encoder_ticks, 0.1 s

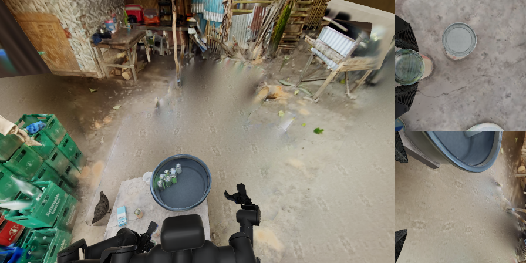R joints 8 -8 -18 -115 11 45 40, 481 -339 198, 78 21 -59, 26 -97 0, 95. L joints -18 73 -69 -126 83 41 40, 179 248 68, 15 -8 -99, -50 -87 0, 49. Camera -64 -55 1442, 68 -4 -73, -8 -100 -1
2138,1962,1842,740,2168,2565,2507,95,1843,2877,1261,612,2995,2511,2509,49

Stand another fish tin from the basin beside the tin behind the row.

2138,1962,1842,740,2168,2565,2507,95,1844,2870,1260,618,2989,2507,2503,71
